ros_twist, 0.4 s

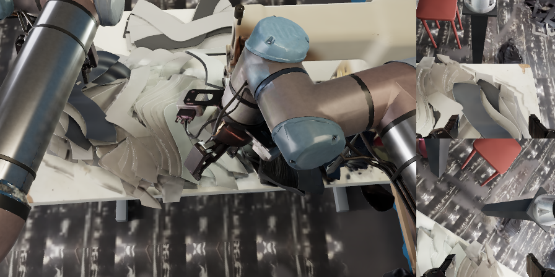R 307 12 294, -24 29 -93, -55 74 38, 88. L 518 317 262, -35 8 -93, 1 100 8, 87. Camera 77 29 1011, 37 -2 -93, -4 -100 0

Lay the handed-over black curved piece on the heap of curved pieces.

finished: true
